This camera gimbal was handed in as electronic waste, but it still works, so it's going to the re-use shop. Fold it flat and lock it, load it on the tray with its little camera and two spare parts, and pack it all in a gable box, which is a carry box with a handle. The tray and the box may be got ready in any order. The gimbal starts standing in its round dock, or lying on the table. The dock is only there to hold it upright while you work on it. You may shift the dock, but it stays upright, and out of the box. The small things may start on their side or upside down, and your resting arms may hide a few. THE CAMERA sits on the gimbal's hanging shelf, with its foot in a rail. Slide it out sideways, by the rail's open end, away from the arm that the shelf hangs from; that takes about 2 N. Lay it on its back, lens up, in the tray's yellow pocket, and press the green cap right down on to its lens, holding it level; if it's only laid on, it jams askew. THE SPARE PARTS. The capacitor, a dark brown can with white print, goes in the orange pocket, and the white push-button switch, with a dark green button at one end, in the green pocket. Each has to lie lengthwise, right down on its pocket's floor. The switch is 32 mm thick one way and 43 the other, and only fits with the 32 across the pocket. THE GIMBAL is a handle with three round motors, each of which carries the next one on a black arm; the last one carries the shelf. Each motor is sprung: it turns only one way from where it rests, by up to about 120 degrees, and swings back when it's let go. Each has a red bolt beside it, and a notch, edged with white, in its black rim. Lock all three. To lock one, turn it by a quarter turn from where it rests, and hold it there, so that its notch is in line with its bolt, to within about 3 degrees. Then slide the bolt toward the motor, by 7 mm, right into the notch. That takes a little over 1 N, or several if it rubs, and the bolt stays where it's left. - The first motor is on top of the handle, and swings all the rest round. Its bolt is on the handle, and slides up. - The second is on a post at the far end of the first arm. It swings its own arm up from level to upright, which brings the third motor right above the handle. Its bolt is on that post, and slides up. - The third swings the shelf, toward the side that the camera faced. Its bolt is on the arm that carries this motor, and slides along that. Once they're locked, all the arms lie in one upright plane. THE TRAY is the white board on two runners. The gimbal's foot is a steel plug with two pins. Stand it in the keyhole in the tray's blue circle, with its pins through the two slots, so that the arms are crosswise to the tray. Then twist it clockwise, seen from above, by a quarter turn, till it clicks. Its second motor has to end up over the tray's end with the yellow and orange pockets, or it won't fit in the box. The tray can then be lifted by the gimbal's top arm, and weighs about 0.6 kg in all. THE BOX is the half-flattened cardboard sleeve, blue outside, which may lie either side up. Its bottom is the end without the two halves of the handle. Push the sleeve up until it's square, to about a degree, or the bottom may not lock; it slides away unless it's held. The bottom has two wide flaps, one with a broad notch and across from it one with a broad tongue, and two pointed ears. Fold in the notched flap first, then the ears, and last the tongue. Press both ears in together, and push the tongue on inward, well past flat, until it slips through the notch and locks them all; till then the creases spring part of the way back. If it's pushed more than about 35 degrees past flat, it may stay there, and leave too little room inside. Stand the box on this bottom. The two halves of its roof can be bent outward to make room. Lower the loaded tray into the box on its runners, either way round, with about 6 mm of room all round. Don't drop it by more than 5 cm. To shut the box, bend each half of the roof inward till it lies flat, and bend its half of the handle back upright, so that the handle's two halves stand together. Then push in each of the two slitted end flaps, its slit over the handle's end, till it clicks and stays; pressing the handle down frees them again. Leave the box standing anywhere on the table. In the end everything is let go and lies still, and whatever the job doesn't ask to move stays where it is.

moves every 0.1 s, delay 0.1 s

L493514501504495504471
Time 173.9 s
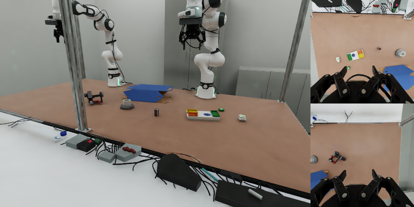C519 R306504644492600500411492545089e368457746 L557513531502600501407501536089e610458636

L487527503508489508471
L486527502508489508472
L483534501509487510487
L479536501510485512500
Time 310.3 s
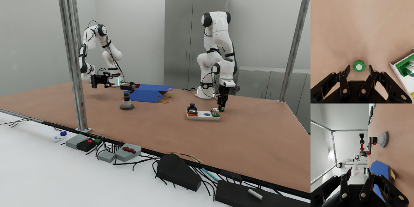C519 R415577633594499465501600499060e356476718 L626618571499600499436499423070e618457635

L504508502
L504504500
L502501499
hold
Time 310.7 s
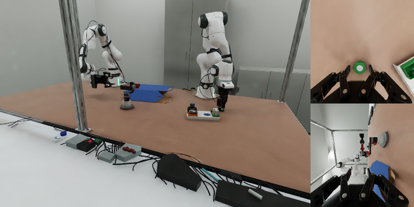C519 R415577633594499465501600499060e356475718 L627620572501600500436501424070e612459632

hold
hold
hold
hold
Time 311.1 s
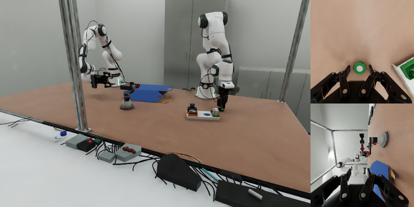C519 R415577633594499465501600499060e356475718 L627620572501600500436501423070e612459632

hold
L498500501500500501460
L498499501500500501460
L498499501500500501460
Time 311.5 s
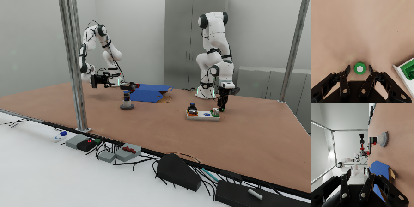C519 R415577633594499465501600499060e356475718 L627621572501600500436500423061e612459632

L498499500500500501460
L498499501500500501460
L498499501500500501460
L498499501500500501460
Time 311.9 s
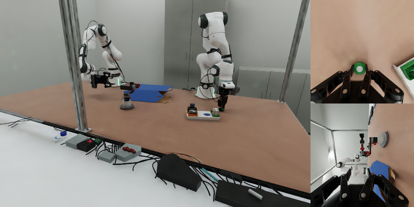C519 R415577633594499465501600499060e356475718 L627621572501600500436500423043e612459632

L498499501
L498499501
L498499501
L498499501
L498499501
L498499501
L498499501
L498499501
L498499501
L498499501
L498499501
L498499501
L498500501
L498500501
hold
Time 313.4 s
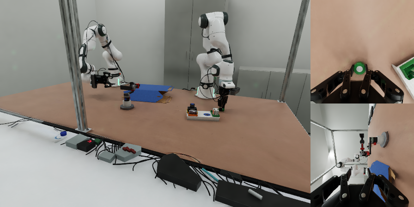C519 R415577633594499465501600499060e356475718 L627620572500600500436500423043e613459632

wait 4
L498477500500502500490
L496454500500504500490
L485434495500508502490e621496587
L473417490499511504490e627501598
